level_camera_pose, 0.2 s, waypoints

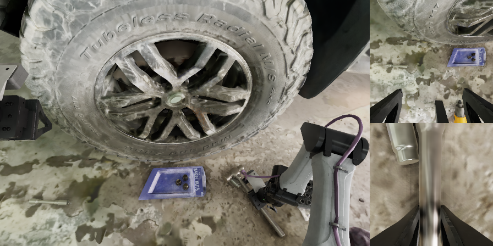R 291 854 249, -18 94 28, 86 1 51, 21. L -299 316 220, 0 90 44, 100 -1 4, 66. Camera 872, 1 81 59, 100 -1 0
R573714312482594528586501551021 L425579305500590544600499504066

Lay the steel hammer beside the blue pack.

R572709318478593528586504551000 L422585308500586551600499500066
